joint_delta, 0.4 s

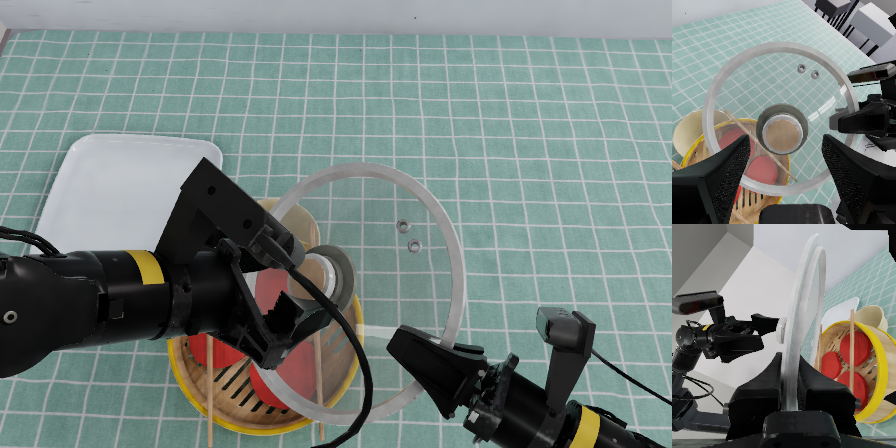R joints 36 77 -16 -26 -63 73, 218 -28 239, 53 85 4, 46 -25 -85, 10. L joints -29 72 -65 -31 51 25, 258 71 269, 36 -65 -67, -71 -66 25, 75. Camera 86 29 683, 48 1 -88, 2 -100 0

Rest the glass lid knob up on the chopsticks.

R500500500500500500490 L478529515505452496501
